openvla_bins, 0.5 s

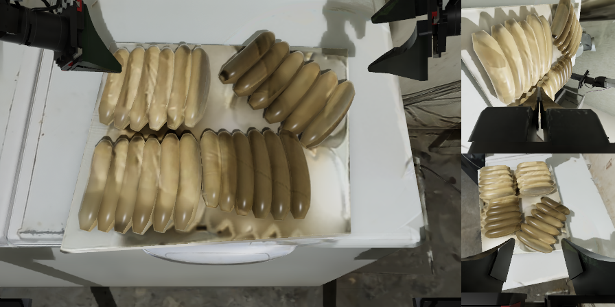R 221 -170 639, -91 1 42, 17 -90 39, 87. L -203 -155 742, 75 3 66, 66 -12 -74, 0. Camera 773, 2 -38 -93

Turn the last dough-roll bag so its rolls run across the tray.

129 146 149 126 140 151 255 172 115 140 162 110 152 0
